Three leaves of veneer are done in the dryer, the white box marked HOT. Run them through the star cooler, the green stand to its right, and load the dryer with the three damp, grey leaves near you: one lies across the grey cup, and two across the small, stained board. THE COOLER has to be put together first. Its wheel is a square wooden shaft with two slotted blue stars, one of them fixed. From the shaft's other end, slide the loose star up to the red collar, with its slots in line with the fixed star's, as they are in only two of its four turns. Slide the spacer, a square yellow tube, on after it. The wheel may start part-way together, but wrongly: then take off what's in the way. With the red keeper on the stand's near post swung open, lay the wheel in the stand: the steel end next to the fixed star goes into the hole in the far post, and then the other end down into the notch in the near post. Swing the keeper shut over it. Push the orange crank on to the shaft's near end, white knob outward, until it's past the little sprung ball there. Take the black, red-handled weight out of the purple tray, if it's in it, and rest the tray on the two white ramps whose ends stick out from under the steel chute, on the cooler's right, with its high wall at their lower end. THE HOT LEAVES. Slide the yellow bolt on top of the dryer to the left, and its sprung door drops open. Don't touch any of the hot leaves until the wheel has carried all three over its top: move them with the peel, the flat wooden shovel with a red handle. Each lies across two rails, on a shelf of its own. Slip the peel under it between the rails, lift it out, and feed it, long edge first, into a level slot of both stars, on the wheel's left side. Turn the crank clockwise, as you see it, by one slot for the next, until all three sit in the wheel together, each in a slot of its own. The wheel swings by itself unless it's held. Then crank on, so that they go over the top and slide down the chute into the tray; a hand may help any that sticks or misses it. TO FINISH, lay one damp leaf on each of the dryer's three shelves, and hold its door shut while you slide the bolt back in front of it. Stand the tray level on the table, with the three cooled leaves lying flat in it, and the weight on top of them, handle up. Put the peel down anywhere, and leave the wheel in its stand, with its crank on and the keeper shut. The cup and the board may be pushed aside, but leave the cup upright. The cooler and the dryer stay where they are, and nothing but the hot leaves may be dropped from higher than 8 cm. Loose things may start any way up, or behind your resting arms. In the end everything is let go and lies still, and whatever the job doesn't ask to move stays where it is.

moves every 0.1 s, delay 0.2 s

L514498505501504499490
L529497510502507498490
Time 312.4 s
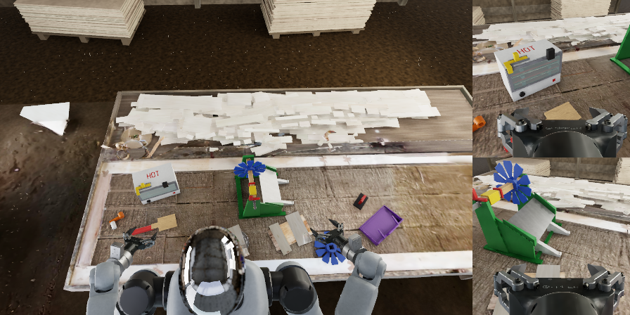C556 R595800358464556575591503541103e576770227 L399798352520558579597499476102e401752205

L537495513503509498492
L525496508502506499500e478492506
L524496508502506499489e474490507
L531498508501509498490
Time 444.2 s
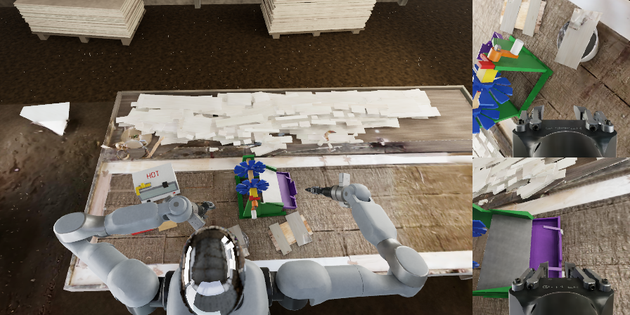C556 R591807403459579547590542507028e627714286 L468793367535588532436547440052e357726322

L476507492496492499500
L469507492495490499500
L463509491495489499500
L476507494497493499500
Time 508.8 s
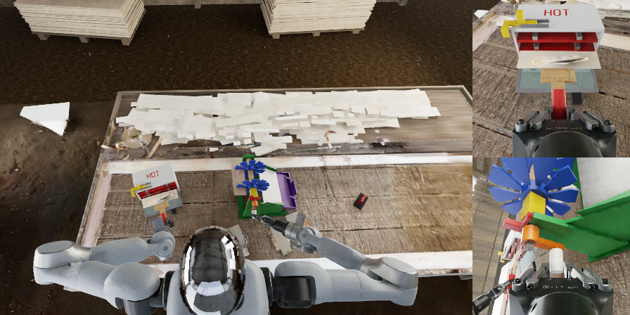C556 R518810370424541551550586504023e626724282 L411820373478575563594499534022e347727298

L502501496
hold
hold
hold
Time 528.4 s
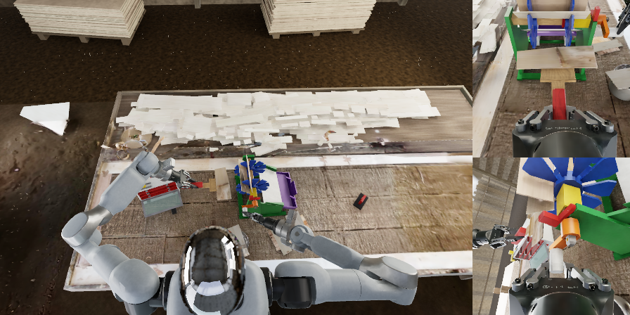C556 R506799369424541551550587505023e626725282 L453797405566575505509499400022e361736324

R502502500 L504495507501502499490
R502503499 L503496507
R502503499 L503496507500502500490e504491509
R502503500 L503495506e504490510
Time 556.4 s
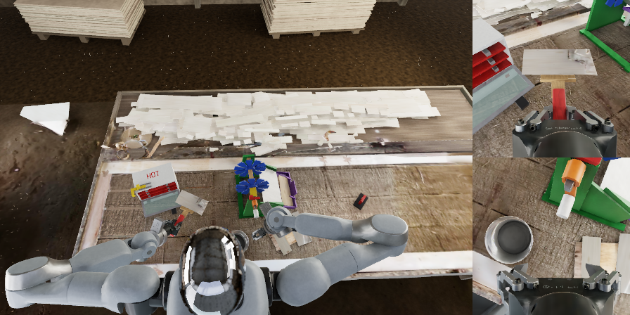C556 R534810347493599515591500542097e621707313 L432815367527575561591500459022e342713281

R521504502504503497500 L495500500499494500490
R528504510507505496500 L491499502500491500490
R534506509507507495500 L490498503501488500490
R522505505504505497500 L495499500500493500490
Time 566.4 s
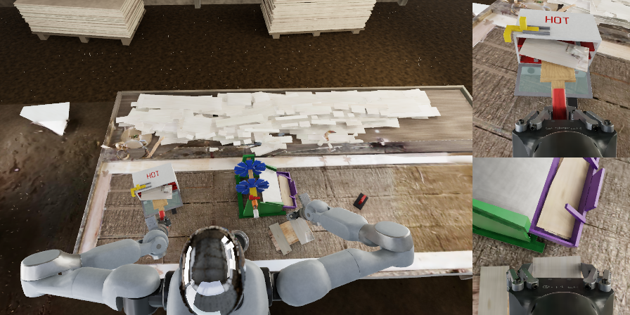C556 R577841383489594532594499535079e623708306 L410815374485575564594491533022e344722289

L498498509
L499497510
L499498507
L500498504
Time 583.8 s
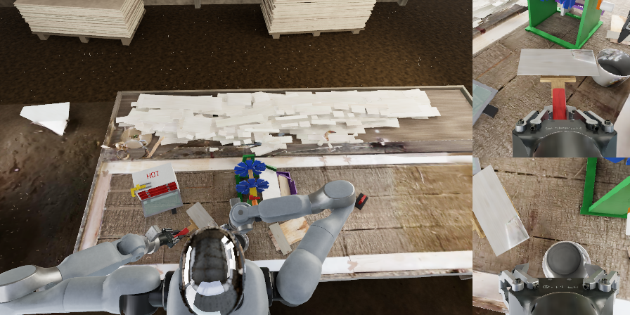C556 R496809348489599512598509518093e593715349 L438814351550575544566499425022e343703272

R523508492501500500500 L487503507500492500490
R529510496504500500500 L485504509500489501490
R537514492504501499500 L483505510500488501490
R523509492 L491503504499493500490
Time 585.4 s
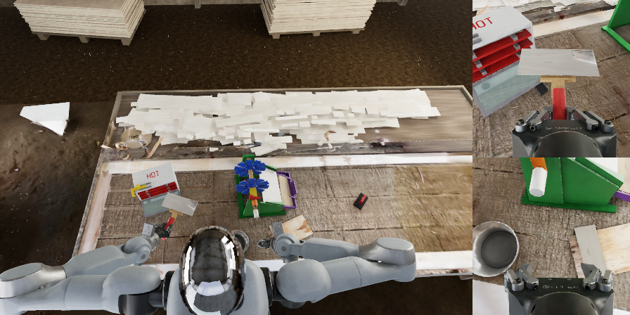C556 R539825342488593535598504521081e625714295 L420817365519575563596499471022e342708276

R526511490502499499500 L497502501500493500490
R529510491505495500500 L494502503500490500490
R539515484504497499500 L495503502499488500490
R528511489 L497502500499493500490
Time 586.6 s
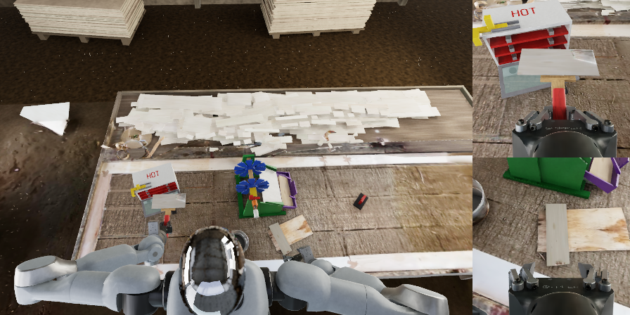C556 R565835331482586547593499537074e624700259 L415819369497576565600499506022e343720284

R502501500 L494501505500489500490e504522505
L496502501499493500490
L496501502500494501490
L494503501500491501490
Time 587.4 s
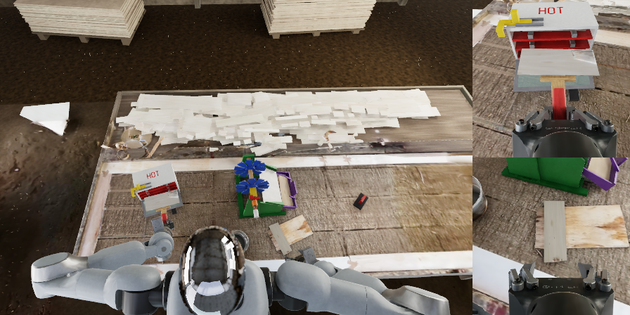C556 R567835331482586547593499537074e623699258 L412820372480576562595499531022e346732289

L498500501
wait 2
R496512509 L497500506
R493524517499499500500 L496500513
R493519515 L496500511
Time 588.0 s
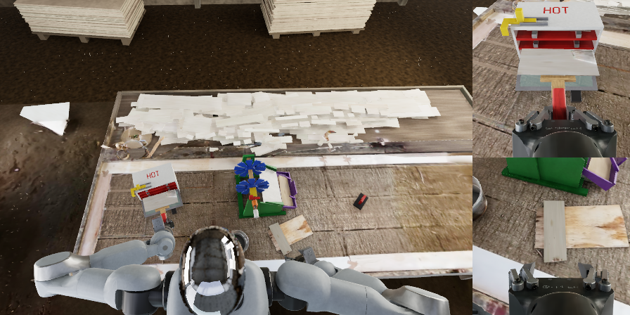C556 R567836331482586547593499537074e624700260 L411820372479576562594499533022e347734290

R496518513 L495500514
R495522513 L493501518
R495518511500499500489 L490499525
R497511506500499500489 L489500525
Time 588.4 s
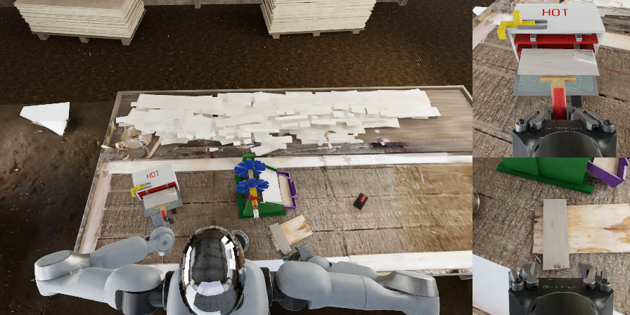C556 R565844336482587546593499538074e626707272 L410821377479576561594499533022e347734291

R500507503500499500492 L489499526
R499505503 L488499526
R500503501500500500460 L489499525
R499501501500500500460 L489500525
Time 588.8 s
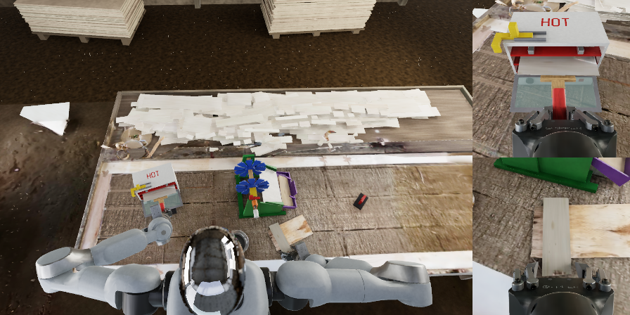C556 R564848339481587546592499539064e627710279 L407821386479576562594499533022e348735293

R500500500500500500460 L489500525
R500501499500500500460 L488500525e504509503
R500501499500500500460 L492502515e503509501
R500501499500500500460 L496507504
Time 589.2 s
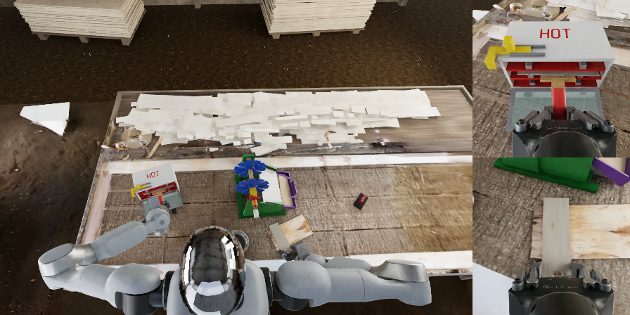C556 R563849339481586547592499539050e627711280 L404820396479576562594499533022e348736296

L499509498
L499509498
R500491500 L501506494
R500482500 L503504489
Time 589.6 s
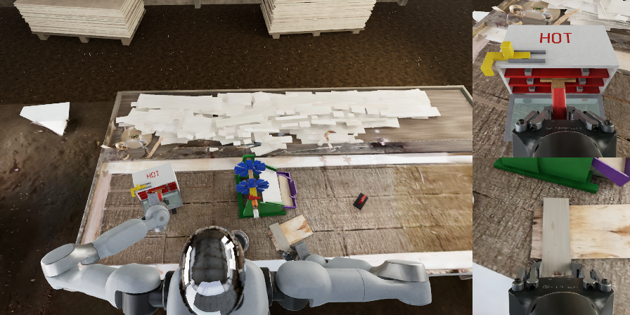C556 R563849339481586547592500539050e627710279 L402822400479575562594499533022e349738296

R499475503 L506502481
R498474503 L507502476
R499483503 L509503472
R499492503 L509502472
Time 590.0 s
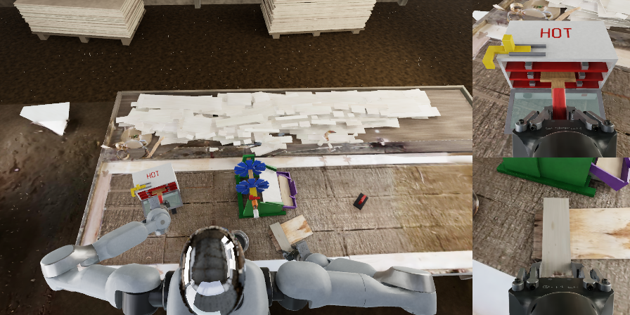C556 R564843338481587546592499539050e627708273 L403822396479575562594499534022e349738295

R499498502 L509502471
R499498502e500498504 L510502471
R499498502 L509502473
R498499501 L508502477
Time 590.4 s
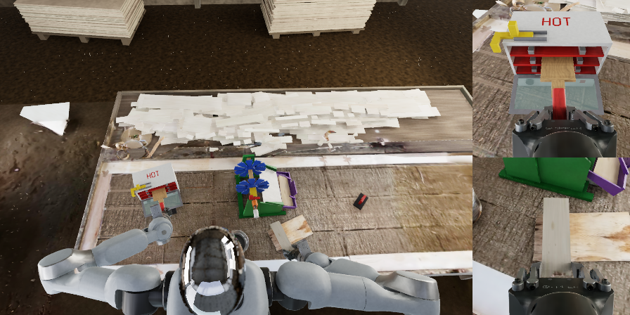C556 R564840339481587546592499539050e626706270 L407822386479575562594499534022e348737292

R498499501 L506501481e500503492
R498499501 L503502487e500503493
L502501490
L502500491
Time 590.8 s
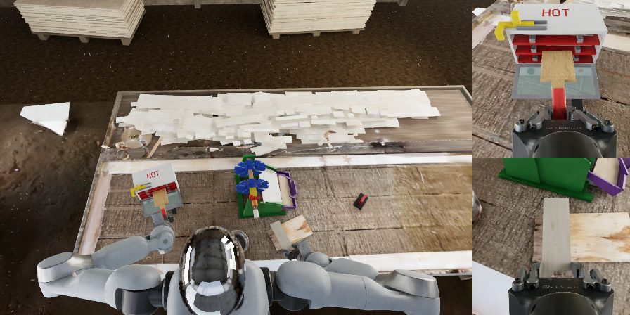C556 R564840339481586546592499539050e626706271 L409823379479575562594499534022e348737290

L502501490
L502502490
L501502491
L501502491
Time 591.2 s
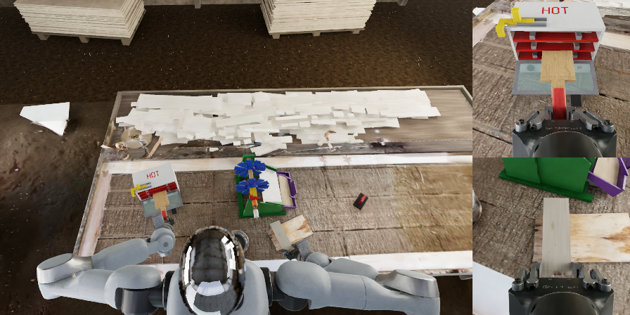C556 R564840339481586547592499539050e626706271 L411823376479575562594499533022e348737289

L501501491
L500501492
L500501495
L499502496
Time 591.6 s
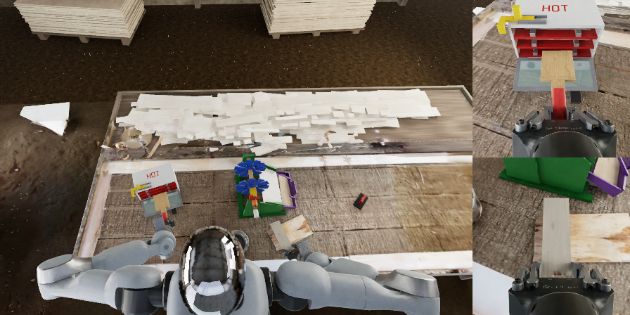C556 R563840339481586547592499539050e626706271 L412823374479575562594499533022e348737289

L499502497
L499502497
L499501497
L499501497
L499501498
L499501498
L499501498
L499501498
L499501498
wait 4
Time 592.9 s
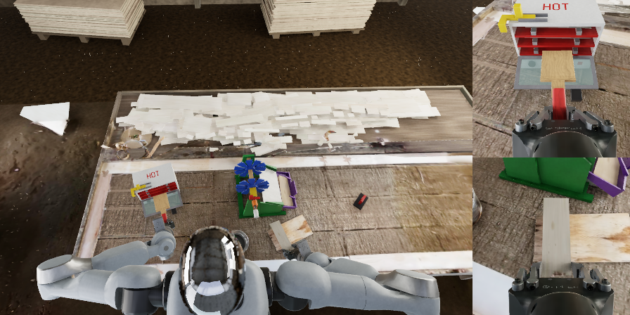C556 R563840339481586547592499539050e626706271 L411823373479576562594499533022e347737288

R487492503497497502490 L504500497500505501490
R475484505494493504490 L507500494500511501490
R468477511495491506490 L509500491500513500490
R481484509497495504490 L506500494500508500490
R481484508497495503490 L507500494500508499490
R474482506494493504490 L509499494500511499490
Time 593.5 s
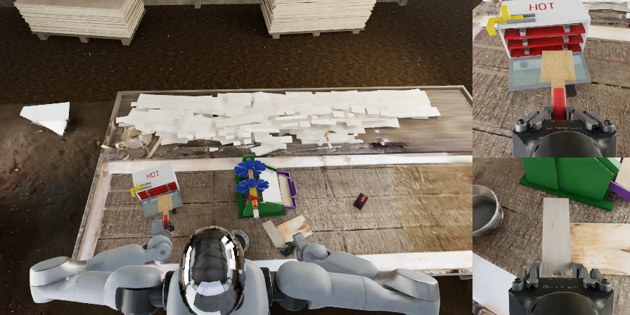C556 R554835340472588538588508547050e626706271 L414823370486575564598500521022e345731286

R467478510494491506490 L508500491500512500490
R479485509497494504490 L507500494500508500490
R480485508497494503490 L506501493499508500490
R475483505494493504490 L508499493500511500490
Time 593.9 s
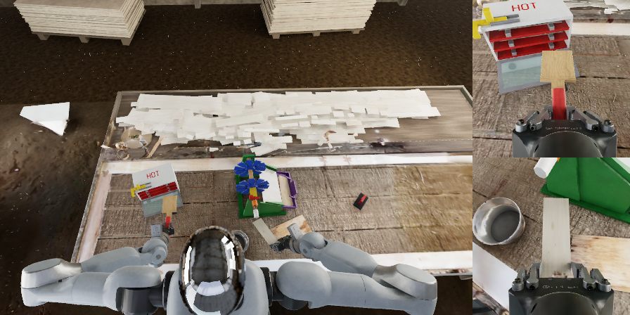C556 R544828342463589528583517554050e627708274 L417823367496575566600499507022e344725283

R469478511495491505490 L508500491500513500490
R481486509497494503490 L506500494500508500490
R481487509497495503490 L505500494500508500490
R475485506495494504490 L509500493500511500490
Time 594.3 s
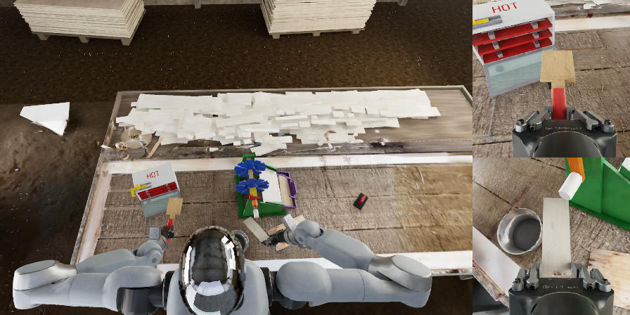C556 R535822343456588517576526559050e627711280 L420822365505575566600499493022e343720281

R469481510496492505490 L507501491499512500490
R480487508497494503490 L505500495499508500490
R481490508498495501490 L503500495500508501490
R474490507498495501490 L508500494500511500490
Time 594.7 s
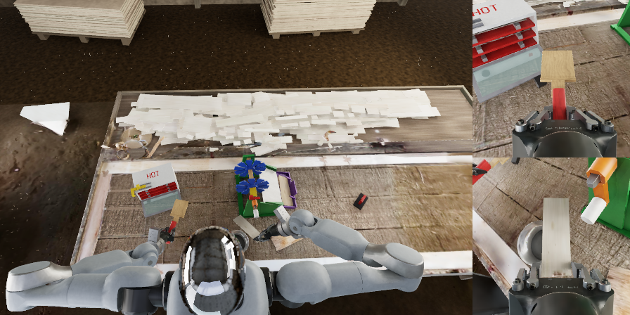C556 R524815345449586507568535564050e626713292 L423822361515575564598499478022e342714279

R468487508498494502490 L507501492500512500490
R479492506499496501490 L503501495500508500490
R479495507501497500490 L503501494500508500490
R471495507501498500490 L507500493500510500490
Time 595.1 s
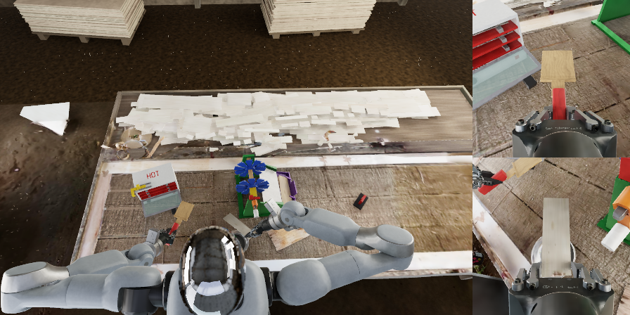C556 R513811348447585500563539567050e623710306 L426822359524575562593499464022e342710277

R464494507501497500490e479487546 L507501492499512501490
R476497504501497500490e483483534 L504501495500508501490
R479500505504498498490 L503499498501507500490
R472503506505500497490 L507499495500510499490
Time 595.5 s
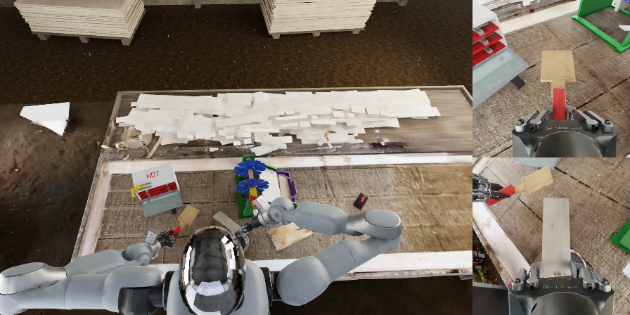C556 R502808350446584499560539570050e617708320 L428822355532576557587500451022e342707276

R463502503505499497490 L506500493500512500490
R474501501503499498490e475490532 L503499498500508501490
R475504502506501497490e471491533 L503499498500508501490
R472509505509503495490 L507498496501511500490
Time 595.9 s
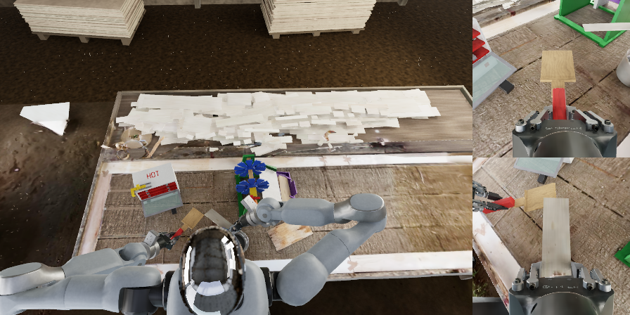C556 R491809353449586505562532572050e608706334 L431822352540576552580499439022e342705276

R464509499509501495490 L506498495501512500490
R475506498505500497490 L503498498501507500490
R474506499505501497490 L500499503
R471509505508503495490 L500499503
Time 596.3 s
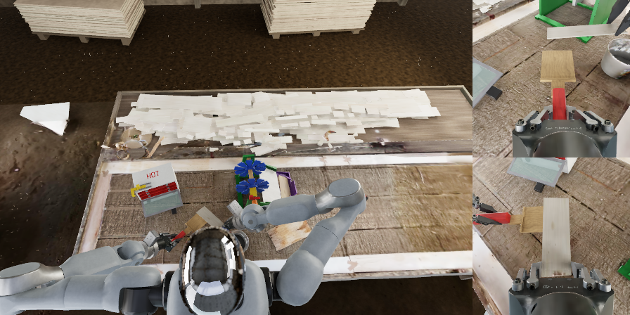C556 R480812355455588517566520572050e594706348 L434822349547576546570499429022e342704275

R466509502509502495490 L501499502
R474507501506502497490e463521519 L501499502
R480509500504501498490e474521511 L501499502
R485511503503501498490 L501499502
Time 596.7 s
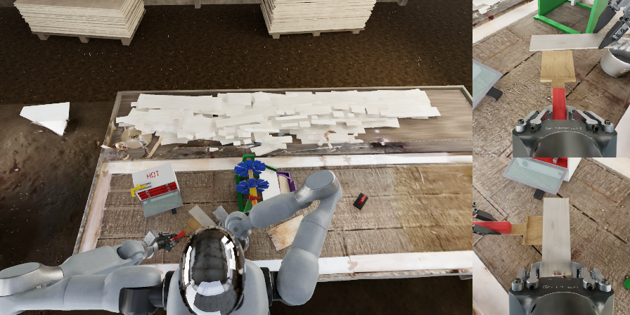C556 R469816356462588528570508571050e578710359 L433822349547576545570500428022e342704275

R487510502503501499490 L501499502
R491508503503501499490 L501499502
R493507501 L501499502
R496505502 L501499502
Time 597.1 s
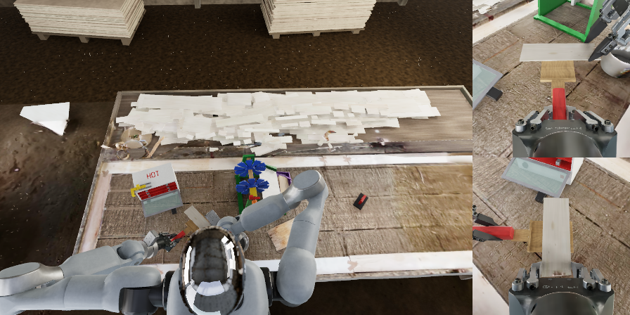C556 R464819357464588532571503570050e569717362 L433822349547576546569500428022e342704275

R499505502
R500506502e501512498
R500507501e502513498
R501507502
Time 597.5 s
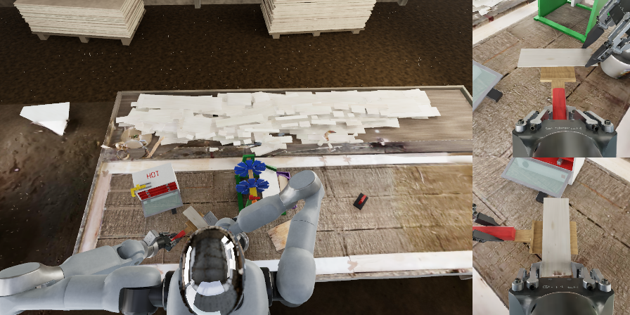C556 R462821357465587533571502570050e567718363 L434822349547575546569500428022e342704275

R501506503
R502505502
R501503501501501499524
R501501501501501500524
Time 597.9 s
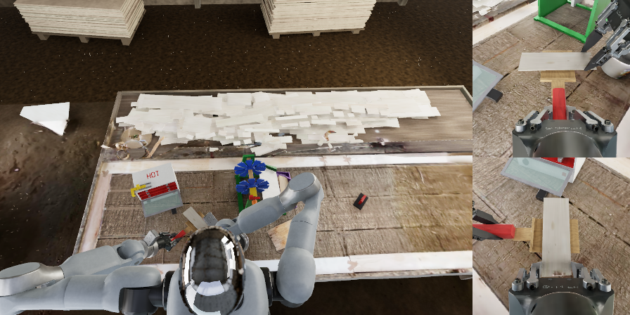C556 R462823357465587533571502571050e567722362 L434822350547575546569500428022e342704275

R500501500500500500521e502504499
R501501501500500500507
hold
R501500502
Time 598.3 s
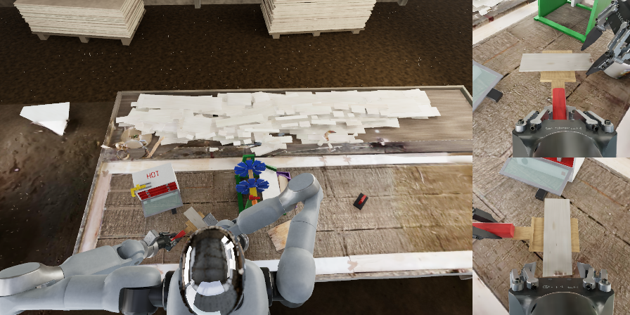C556 R462824357465587534571501570072e567723362 L434822350547575546569500428022e342704275

R501500502
R501500502
R501500502
R501500502
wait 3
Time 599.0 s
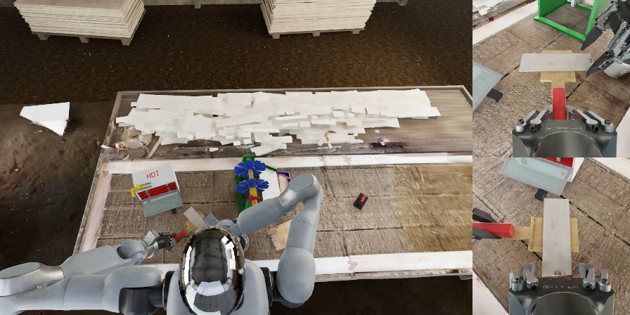C556 R462824357465587534571501570072e568723362 L434822350547575546569500428022e342704275

R506487495
R512474490
R512472489499499501500
R520480490496501502500e533492487
R530486492494503502500e545494479
R535489491493504503500
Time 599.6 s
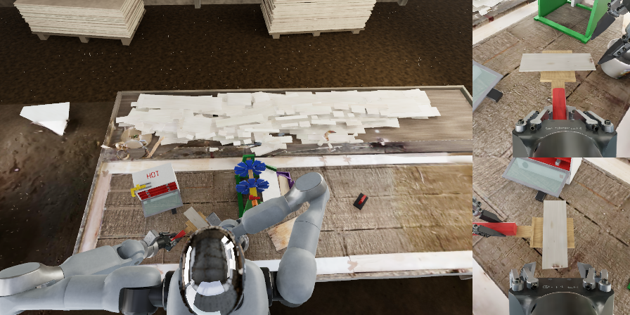C556 R467816354465588533572503570072e574719360 L434822350547575546569500428022e342704275

R522492494496502502500
R524494495495502502494 L496501503500495500490
R530494492493503503494 L493502506500490500490
R539494494492505503500 L493502506499488500490
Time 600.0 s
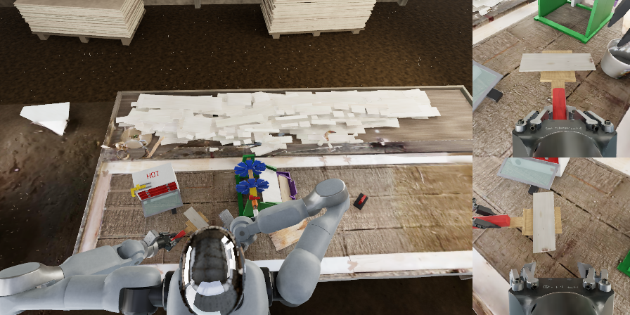C556 R477812351463589527574511566072e590716351 L433822350547575546570500429022e342704275

R525496495495503502500e532497470 L497502502499492499490
R526495497495503502500e530497467 L496502502500493500490
R530494494493503503500 L493504504500490500490
R538493497493505502500 L493504504499488499490
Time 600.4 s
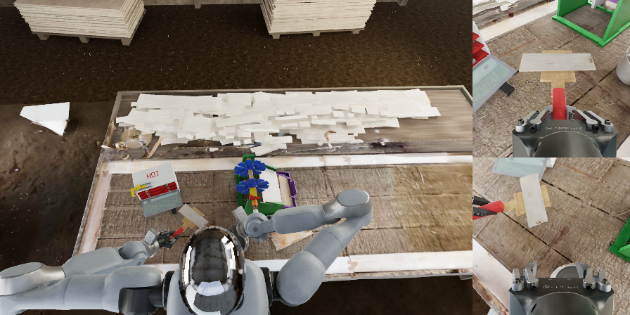C556 R489810349460589521576519562067e605713338 L430822353540575553580500439022e342706276

R526496498496503501500 L496503502499492499490
R525496500497504502493 L496502502500492500490
R531496500496505502493 L494503504500489500490
R538496503495507502494 L494503504500488500490
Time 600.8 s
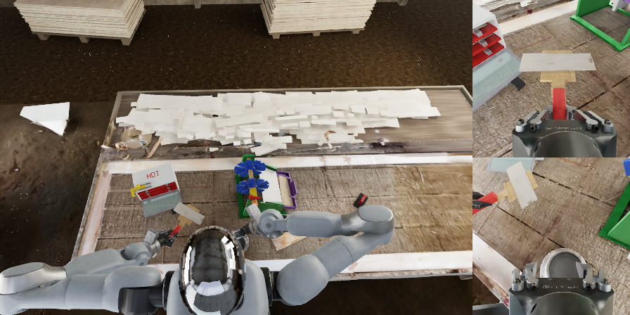C556 R500808347458590516578527556066e616711322 L427823356532575558587500451022e342708277

R526497503497505501500 L496502502500492500490
R526498507499505501495 L496503502499492500490
R530498508499506501500 L493504504499489500490
R538498512499508500500e509498459 L493502506500488499490
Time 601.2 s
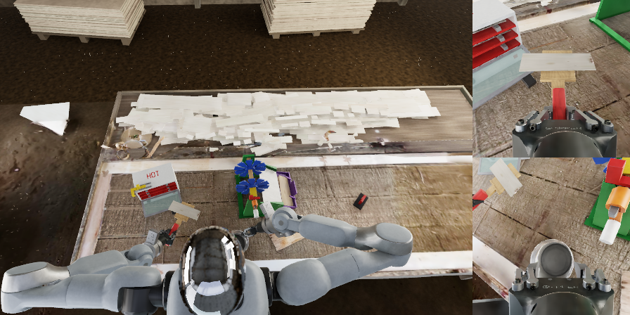C556 R512806348457589514581531550059e623710305 L425824359523575562593500465022e342712278

R525498508499505500500 L496501504500492499490
R524499511500506500500 L495501505500492500490
R529500514501507500500 L493502506500490500490
R535501518502509499500 L493501508501488500490
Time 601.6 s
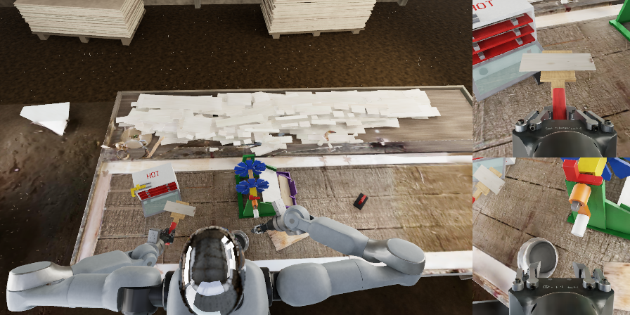C556 R522806351458589516584532543056e626709293 L423825361516575564597499477022e342715279

R524500513501506499500 L495500506501492500490
R522500515502505499493 L495501506500492500490
R525501520504508498493 L491502507500489500490
R518501514503506499495 L496500506501493500490
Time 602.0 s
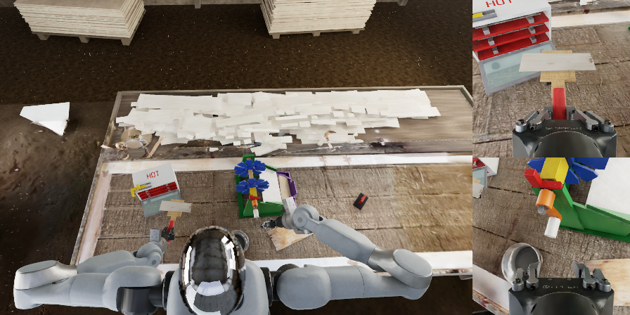C556 R534806357461589522589531535055e627710284 L420826364506575565600500492022e343721281

R506500505 L498500502
hold
hold
hold
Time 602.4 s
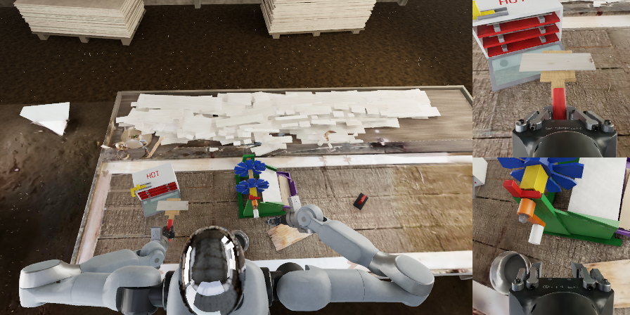C556 R539807361463589527591528530050e627711280 L418826365501575566600499500022e344725282

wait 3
R507503508500501501500 L495501503500494500490
R515506517501503501500 L491502506500489500490
R522509523501504501495 L492502509500487500490
R521509522501503502495 L491502510500486500490
R525510524501504501493 L493501510500487500490
